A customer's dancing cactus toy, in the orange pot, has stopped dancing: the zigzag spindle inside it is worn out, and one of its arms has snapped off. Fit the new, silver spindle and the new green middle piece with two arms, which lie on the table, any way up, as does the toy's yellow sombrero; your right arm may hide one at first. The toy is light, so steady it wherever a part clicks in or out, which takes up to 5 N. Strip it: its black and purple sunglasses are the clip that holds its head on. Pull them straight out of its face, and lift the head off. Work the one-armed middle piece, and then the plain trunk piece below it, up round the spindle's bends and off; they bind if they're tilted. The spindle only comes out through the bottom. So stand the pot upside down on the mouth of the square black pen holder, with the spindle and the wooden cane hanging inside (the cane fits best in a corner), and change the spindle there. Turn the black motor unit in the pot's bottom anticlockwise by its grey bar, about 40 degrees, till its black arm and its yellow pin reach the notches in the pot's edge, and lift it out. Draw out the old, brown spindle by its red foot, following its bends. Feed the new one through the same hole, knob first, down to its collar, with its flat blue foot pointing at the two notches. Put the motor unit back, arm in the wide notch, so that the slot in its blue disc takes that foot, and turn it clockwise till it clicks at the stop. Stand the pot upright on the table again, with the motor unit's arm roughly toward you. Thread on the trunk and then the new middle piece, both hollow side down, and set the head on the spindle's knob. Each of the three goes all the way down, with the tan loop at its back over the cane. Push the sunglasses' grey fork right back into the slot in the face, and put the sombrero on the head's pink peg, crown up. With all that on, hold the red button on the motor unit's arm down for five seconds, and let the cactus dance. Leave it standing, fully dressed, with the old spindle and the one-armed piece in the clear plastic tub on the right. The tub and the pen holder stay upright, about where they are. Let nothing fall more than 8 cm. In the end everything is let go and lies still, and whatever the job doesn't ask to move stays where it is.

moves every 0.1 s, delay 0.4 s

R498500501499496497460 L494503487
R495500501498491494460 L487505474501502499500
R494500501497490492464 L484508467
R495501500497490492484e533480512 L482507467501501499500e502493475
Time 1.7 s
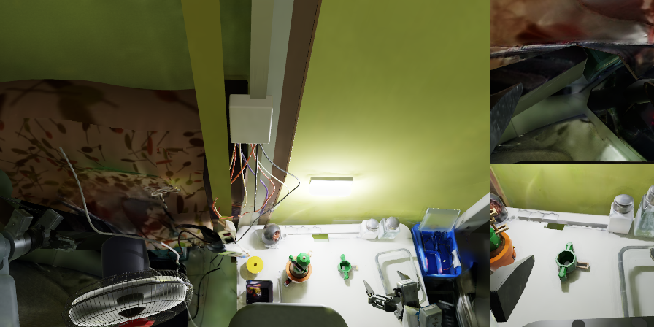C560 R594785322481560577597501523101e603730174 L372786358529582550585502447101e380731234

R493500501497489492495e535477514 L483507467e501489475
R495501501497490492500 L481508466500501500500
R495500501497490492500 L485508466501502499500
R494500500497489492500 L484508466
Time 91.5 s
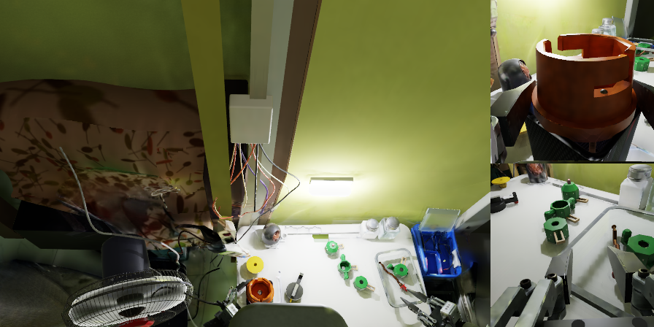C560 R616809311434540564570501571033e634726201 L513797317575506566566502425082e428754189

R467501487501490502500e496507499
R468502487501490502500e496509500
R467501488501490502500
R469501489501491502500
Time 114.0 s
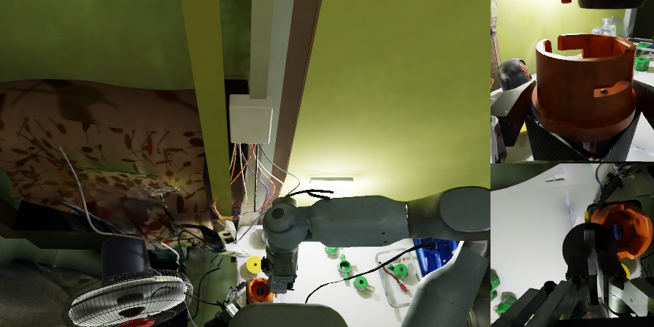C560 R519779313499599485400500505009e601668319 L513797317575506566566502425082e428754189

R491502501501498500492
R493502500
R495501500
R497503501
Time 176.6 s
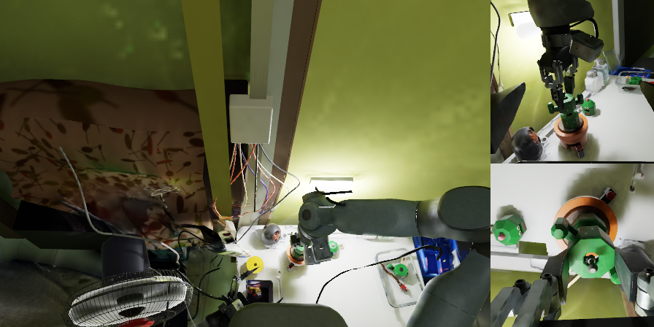C560 R543800347497599512401499483039e605664315 L518766315579497562561517423097e387738222

R501504500
R500506498
R499505498
R500502499
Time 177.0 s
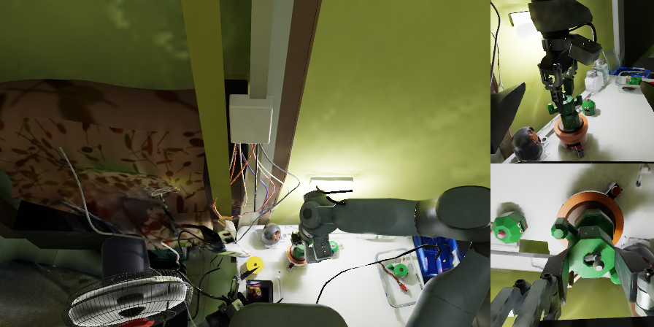C560 R544802348497599512401499483039e605665316 L518766315579497562561517423097e387738222

R500500500
hold
hold
hold
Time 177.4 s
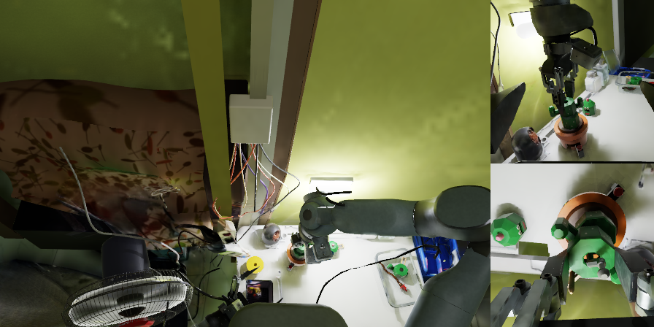C560 R544803348497599511401499483039e605666316 L518766315579497562561517423097e387738222

R500500499 L495505493499501500460
R499500499 L489510487497502501460
R499500499500500500517 L486515484495503502466
R499500499500500500517 L486513484496502501486
R500485498500500500515 L487512486497502501500
R500469497500500500505 L489512488497502502500
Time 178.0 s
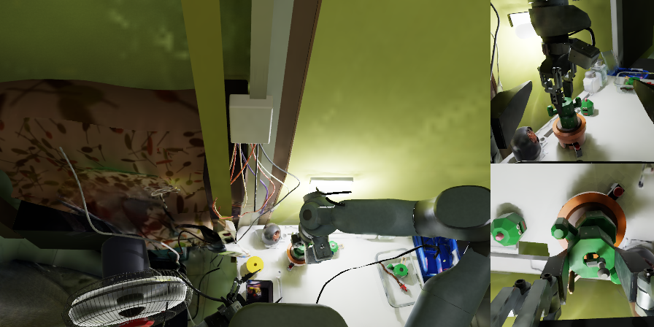C560 R544803348497599511401499483039e605666316 L516768313580499561560516422068e385734223

R500463500 L490510490497502501500
R502476506500506501500 L489510487496502501500
R506488511499513502500 L487513485496502501500
R509498518499517502500 L486513484496502501500e494483505
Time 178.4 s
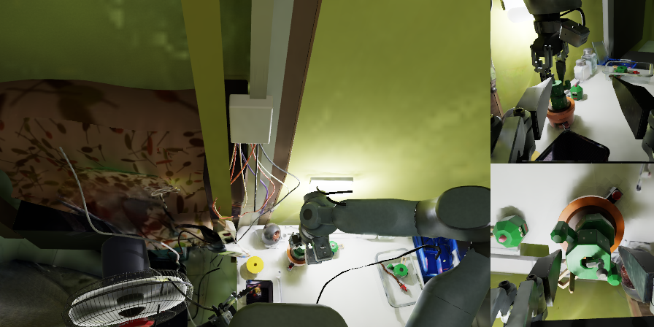C560 R544798347497599511401499484054e606663314 L512772307581503558557513419054e380726225

R510503521499518502500 L486515485496502502500
R513506519499518502500 L486514484496503502500
R515506517498519502500 L486514484496503501500
R516504514498519502500 L487515486496502501500
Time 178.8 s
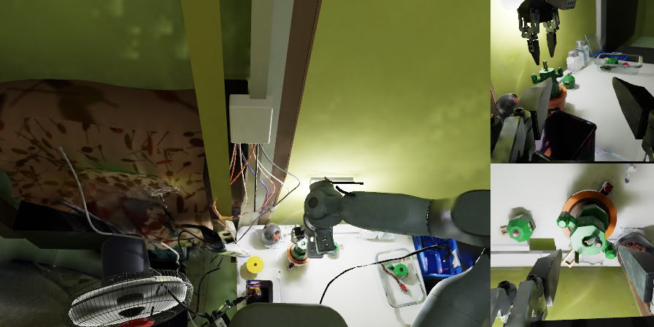C560 R546792350496599509400496499054e608660311 L507777301583506555555509417054e377719228

R518503514498519502500 L488516487496502501500
R520502510498519502500 L490518488497502501500
R522501508498519502500 L491520489498501501500
R522501504497518502500 L493521492498501501500
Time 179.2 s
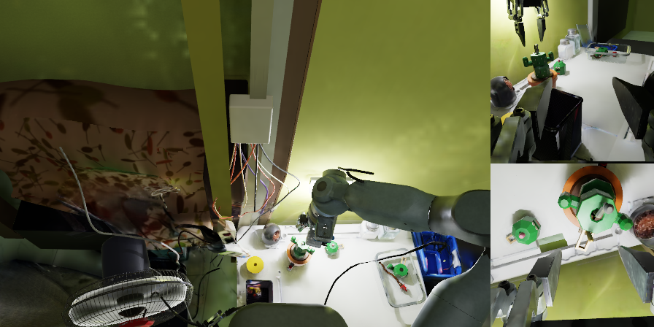C560 R550794356495600508404493526054e611663311 L502782295585510552552505415054e375714230

R522503503497518501500e509501493 L495522494
R520505501498519501500e507501494 L496522498e508516481
R518506500498519501500 L498524499e510519478
R516509498497518502500 L497525501
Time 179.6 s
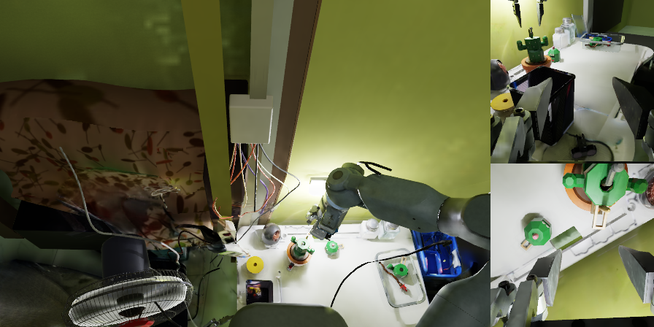C560 R557794359493600506413491548054e615665309 L499788291586512550550503414054e376714230

R515512495497518501500 L498525502
R514515492496518501500 L499525502
R511516491496518501500 L499525501
R511515492497517501500 L499524501e513519485
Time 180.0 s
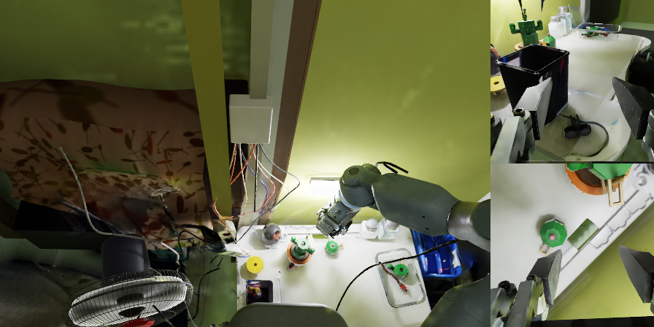C560 R563797359492600503429492570054e618666307 L498797289586512549550502413054e379720224

R509513493498514501500 L499520501e512516485
R507510494498511501500 L498516503
R504506496498506501500 L498509502
R503505498499505500500 L499507502
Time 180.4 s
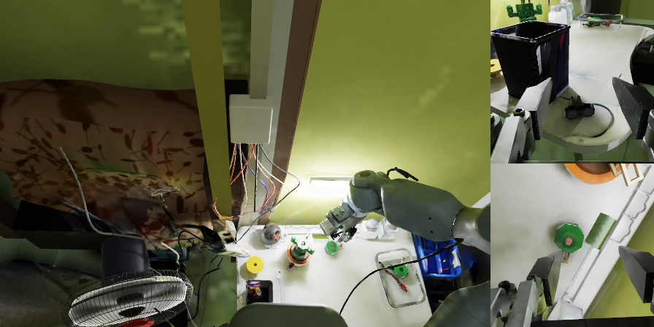C560 R569803356491600500453496588054e622670305 L498808289586512549549502413054e384729219

R504505498499506500500 L500507501
R503505497499506501500 L500508501
R503504498499506500500 L500507500e507506491
R504504498499505500500 L500507500e508506489
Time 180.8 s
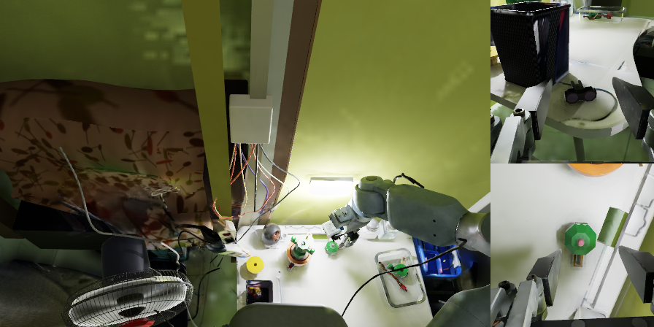C560 R571806354490599499462497593054e624673304 L498812290586513550550502413054e387733216

R503504499500505501500 L498507501
R503503499500505501500 L498506501
R501502499 L499503501
hold
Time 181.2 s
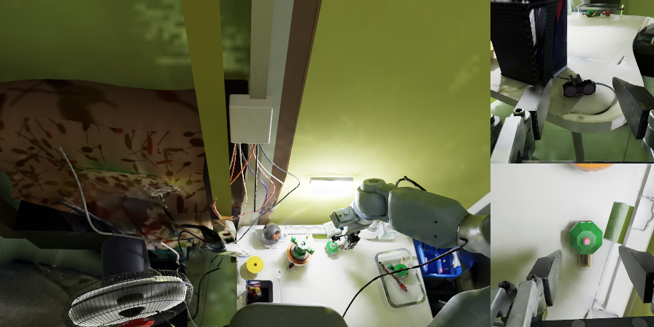C560 R572808352490599498471499596054e625674304 L498815290586512549550502413054e389736214

hold
hold
hold
hold
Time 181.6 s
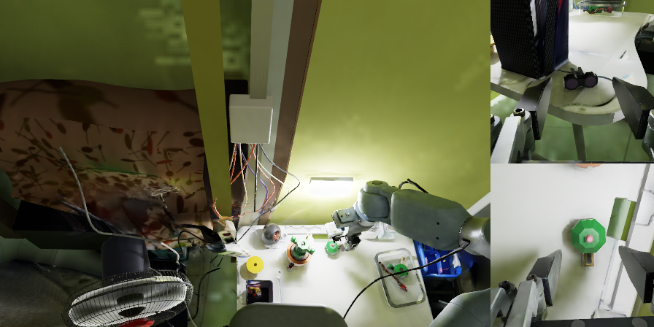C560 R573810352489599498475499597054e626676303 L498817290586513550550502413054e390737213

hold
R498514500 L507505504499500501500
R496528500 L513509507
R497525497 L512506506
R498519498 L510507505499501501500
R497518501 L511509505
R498513499 L507505504e510509493
R499507500 L504504501e509506492
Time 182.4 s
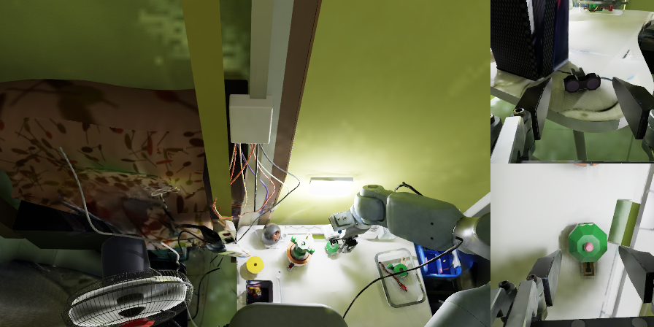C560 R572817352489599498475499597054e625679306 L501819292586513550550502413054e393741213

R499504501 L502505502
R499503500 L502504501
L501502501
R499501500500500500460 L500502500499500501460
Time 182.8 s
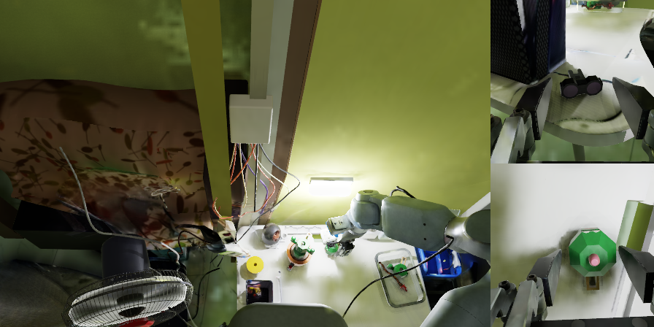C560 R571822352489599498475499597054e623682308 L505821293586514548549502413054e395744212

R499501500500500500460 L500502499499500501460
R499500500499500499460 L500500499500500500460
R500500500500500499462 L500500499500500500462
R500500500500500500462 L500500500500500500462
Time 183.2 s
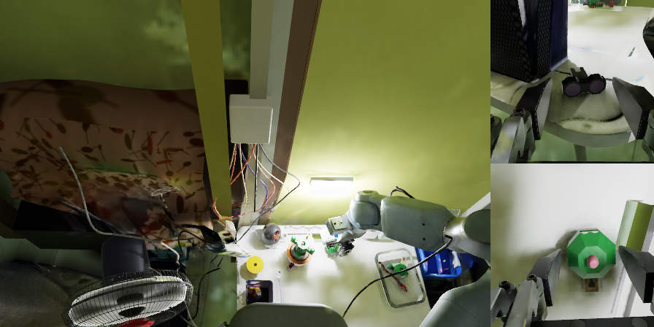C560 R571823352489599498475499597044e623683308 L505822294586515549549502413043e396745211

R501500499500500500462 L500501500499500500462
R500486499 L499487499
R501472500 L498472498
R500478502 L500477500
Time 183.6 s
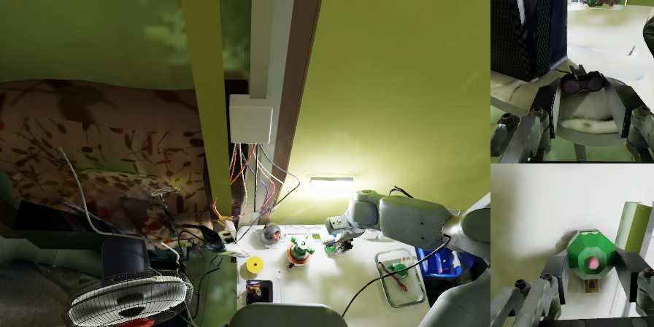C560 R571823352489599498475499597039e623683309 L505822294586515549549502413038e396745211

R499493501 L502490501e501497495
Le503501495
hold
hold
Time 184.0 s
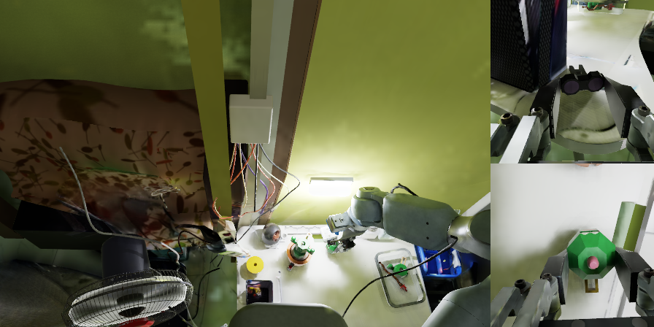C560 R571816353489599499475499597039e624680307 L505815293586515548549501413038e393741211

hold
R493482491499492500490 L499479500
R485463484500484500490 L499458499
R479453484501481500490 L501445499
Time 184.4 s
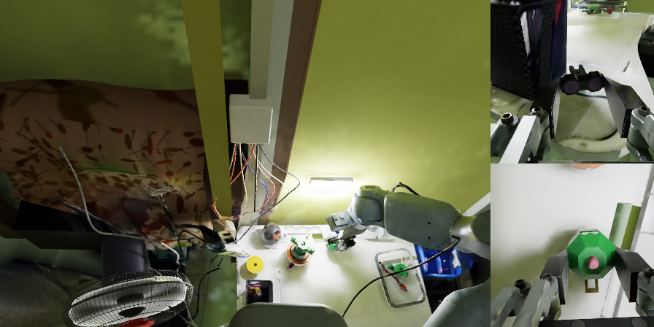C560 R571816352489599498475499597039e624677306 L505815294586515548549501413038e392738211

R480454481500481500490 L502444499
R480456482500480500490 L505451504501499499490e489472499
R479457485501480500490 L509458509501498499490e496483495
R474467495501482501490 L515473519501495499490
R470477503501484501490 L521486527501494499490
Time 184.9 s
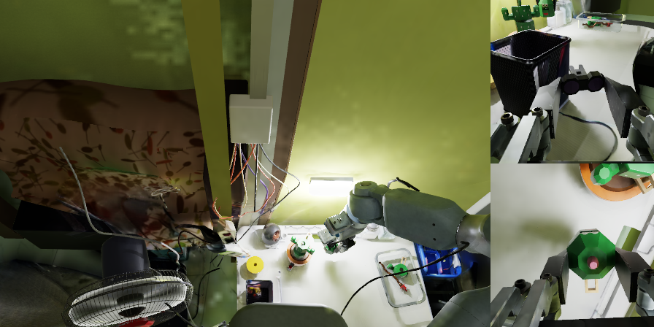C560 R565800345491599495453500588039e624669303 L504797293586516549549501413038e387729211

R477486505501488500490e480488512 L518493524501494499490
R477491510501489500490e478491515 L518495524501494499490
R475495513500489500490 L520499527500494499490
R473496514500489500490 L521498529501494499490
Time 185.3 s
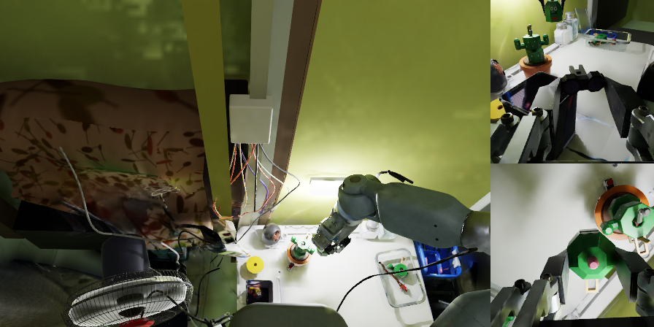C560 R555787341492599492431500573039e619661303 L509787300583516554554501416038e387727210

R483502510500494500490 L520499529501493500490
R493508506 L521500529501493499490
R498510503500499500490 L520499527501494499490
R499506502 L520503528500494500490e533533501
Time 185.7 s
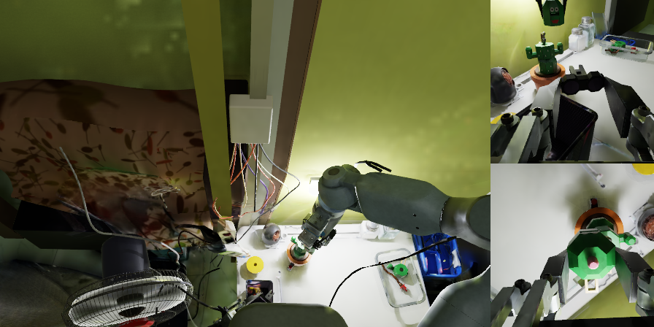C560 R545784344493599491421500561039e611659308 L516786311578515561561501421038e396740206

R499501501 L520504527500495500490e533531504
R500500502 L514503519501497499490
L510505515
L510507514
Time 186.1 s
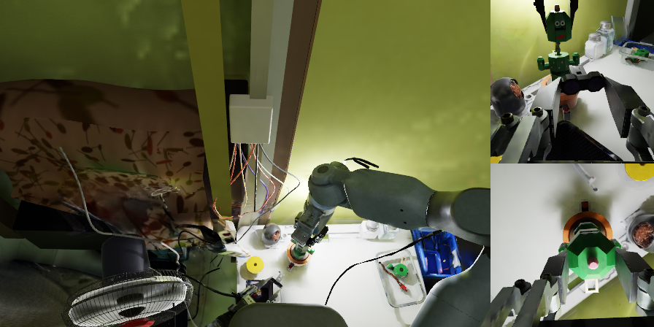C560 R543787345494599491419500559039e608660312 L524787322572515568569502427038e408754207

L510506514
L506504508
L505504506
L505504506
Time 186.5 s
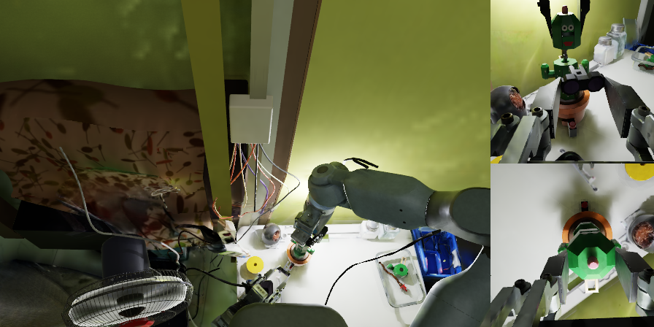C560 R543787345493599491419500559039e608660312 L529788329570514570571502429038e416762209

L505504506
L505503506
L505503505
L504503505
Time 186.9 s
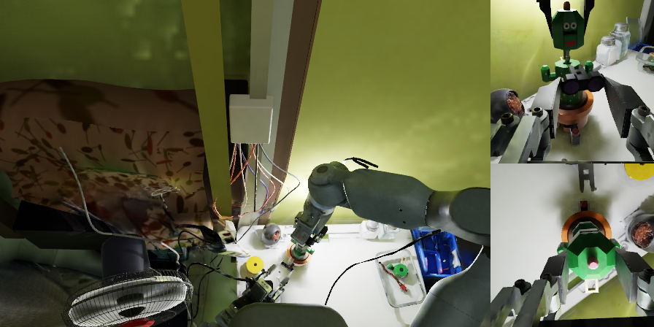C560 R543787346493599491419500559039e608660312 L531790332570513570571502429038e419765211

L504504505
L504503504
L502501502
hold
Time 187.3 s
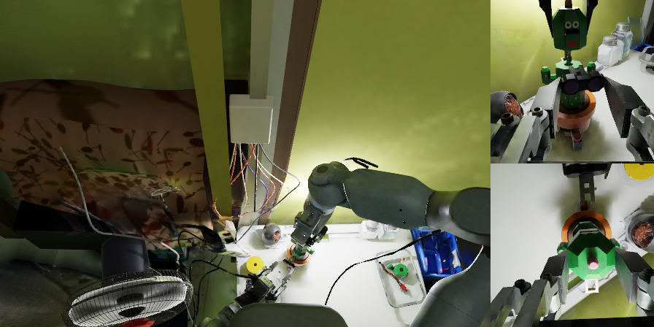C560 R543787346493599491419500559039e608660312 L532790334570513570571502429038e420767213

hold
hold
R500502500
R499504500
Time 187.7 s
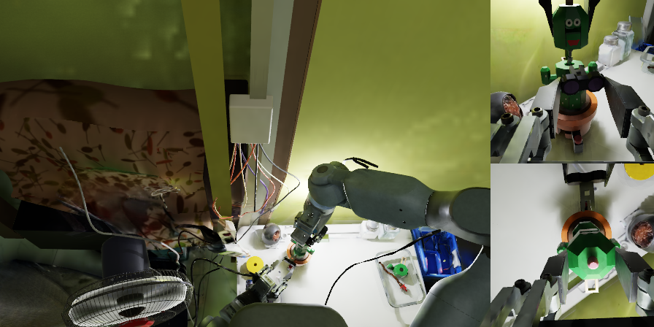C560 R543787346493599491419500559039e607660312 L533791335570513570571502429038e421768214

R500506499
R500506500
R501506500
R500506501
R500507500
R500507500
R501507500
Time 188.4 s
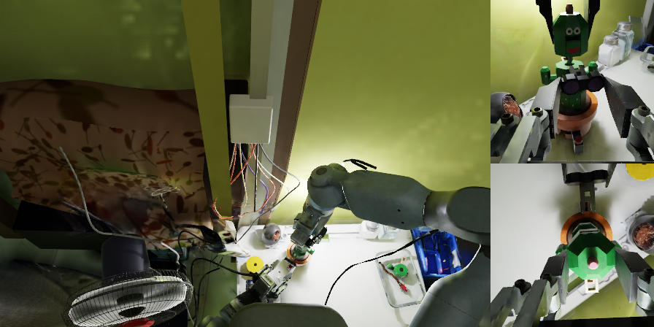C560 R543790346493599491419500559039e607661313 L533791335570513570571502429038e421768214

R501504501
R501504501
R501505501
R501506501
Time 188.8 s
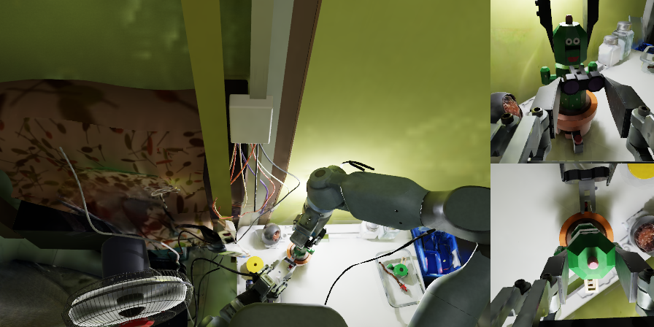C560 R543792346493599491419500559039e607663314 L533791335570514570571502429038e421768214

R501505500
R500504499
R500503499
hold
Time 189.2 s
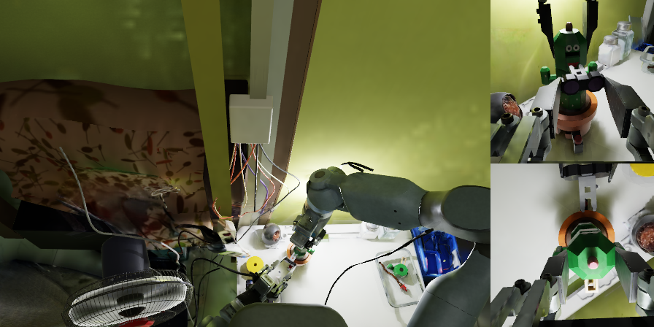C560 R543794346493599491419500559039e606664314 L533791335570514570571502429038e421768214

hold
R500500500
hold
hold
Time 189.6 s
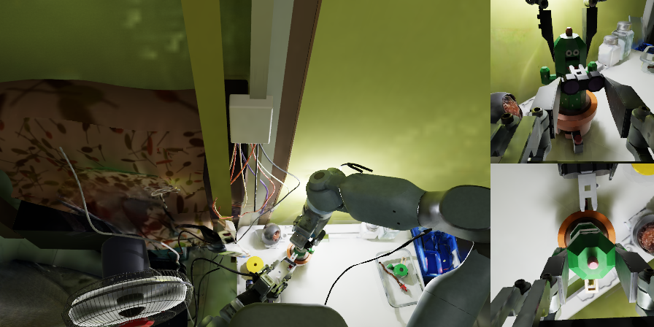C560 R543795346493599491419500559039e606664315 L533791335570514570571502429038e421768214

hold
R499500499
R499501498
R499501498 L501500501
R499501497 L502500503
R499501498 L503500504
L503500504
R500501499 L502500503
R501501500 L502500503
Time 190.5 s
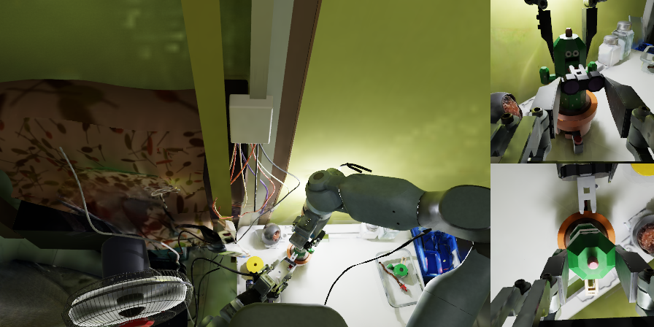C560 R542795346493599491419500559039e606664315 L534791336570514570571502429038e422768214

hold
hold
hold
hold
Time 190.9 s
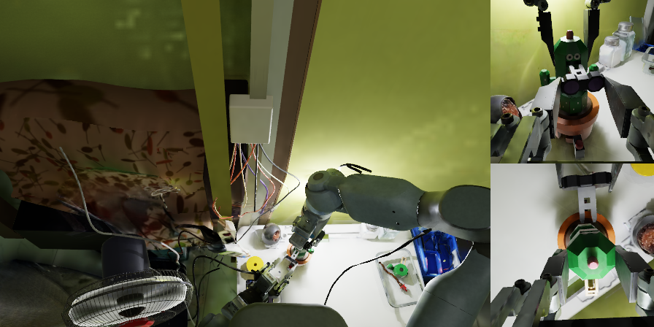C560 R542795346493599491419500559039e606664315 L534791337570514570571502429038e423769216

L501500501
L502500503
L503500505
L503500505
L504500505
L504500506
L504500505
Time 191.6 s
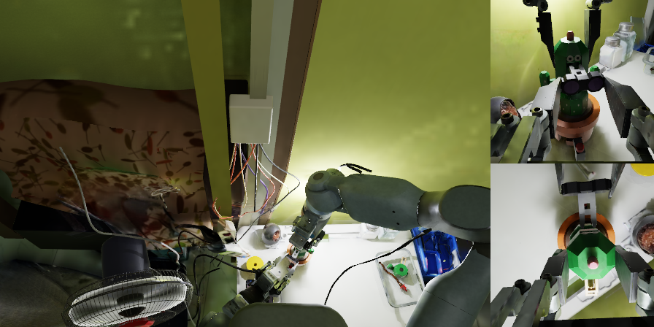C560 R542795346493599491419500559039e606664315 L535791339570514570571502429038e424770217

L504500505
L504500506
L504500506
L503500505
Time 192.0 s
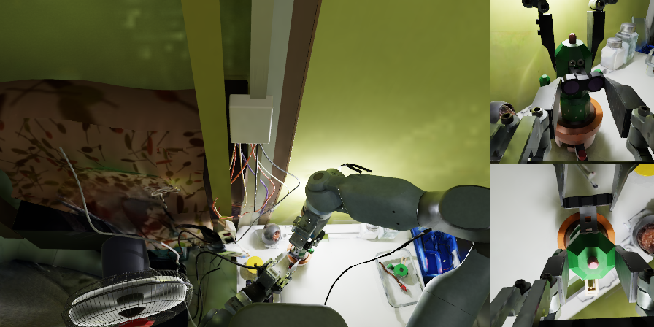C560 R542795346493599491419500559039e606664315 L537791341570514570571502429038e425772218

L504500505
L503500504
L502500503
L502500503
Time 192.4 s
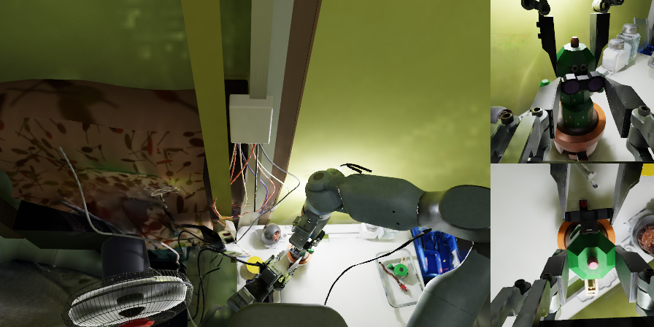C560 R543795346493599491419500559039e606664315 L538791343570514570571502429038e427773220

L502500503
hold
hold
hold
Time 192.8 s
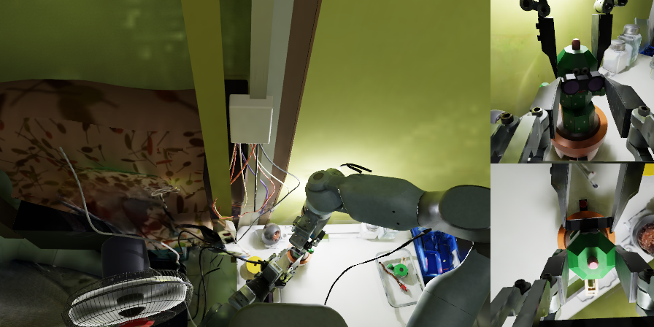C560 R543795346493599491419500559039e606664315 L539791344570514570571502429038e428774221

hold
R500500499 L499500499
R500500500 L498499498
L498499498500500500514
L499500498500500500514
L499500499500500500512
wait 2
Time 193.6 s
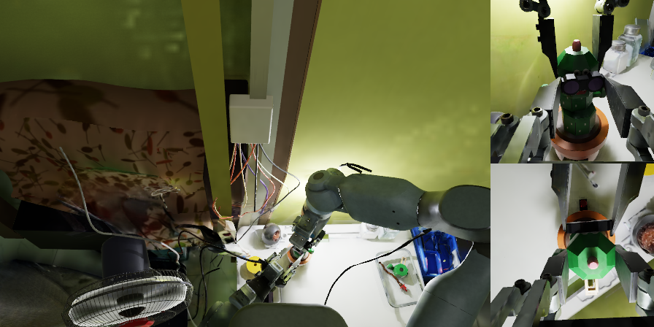C560 R543795346493599491419500559039e606664315 L539791344570514570571502429038e428774222

hold
hold
R502500500 L490497491
R502500501 L481495483
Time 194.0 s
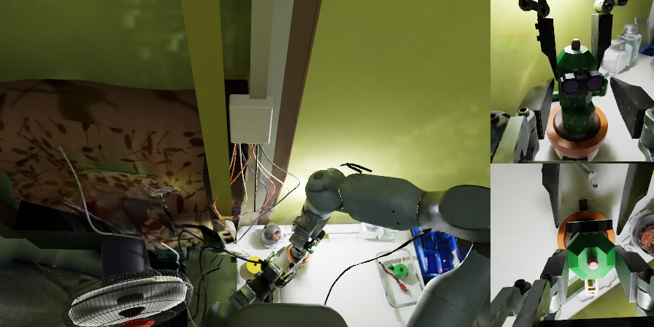C560 R543795346493599491419500559039e606664315 L539791344570514570570502429050e427773221

R502500501 L479492479501501501500
R502500501 L481488480504501501500
R502500501500500500518 L484481480509503503485
R502500501500500500518 L487478479512504505485
R503479503500500500516 L488473480514504505489
R503457505500500500505 L489473479514504505500
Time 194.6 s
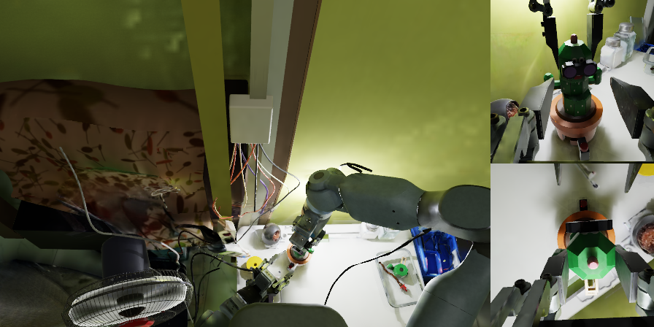C560 R543795346493599491419500559039e606664315 L533789337571513570570504428050e420768216

R489461504501504503500 L488473480514505505500
R478477497500509504500 L488472480514505505500
R471495489498512505515 L488473481515504506500e480476494
R466502490498513506515 L490474480514504505500e482475493
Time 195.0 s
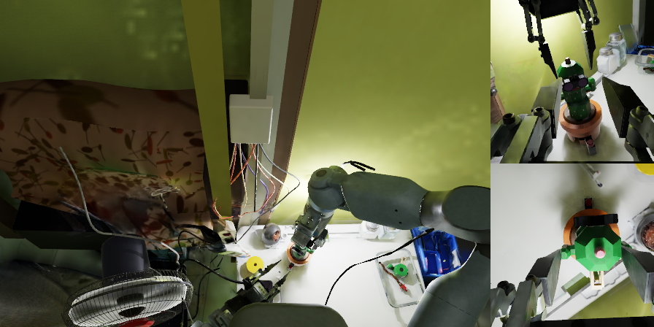C560 R544791346494599490419501559055e607663314 L527779328574506567565522427036e410759212

R478505491498508504510 L493484488508503503500
R480511492498508504500 L497494496521501515500
R474518493497511505500 L500499500537500527500
R482514493497507503500e494509508 L500500501524500517500
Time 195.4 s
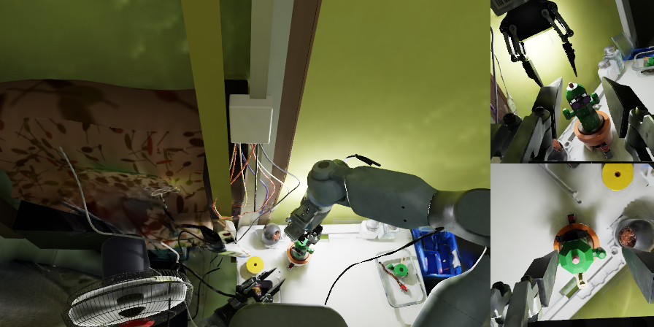C560 R536783345487599490429497571063e608660311 L523768319578499562557543430036e401750210

R485516496497506503500 L499500502522499516500
R482523499498509504500 L499500502533499525500
R486522497497507503500 L500500501526500519500
R485521496497507503500 L501498500525500517500
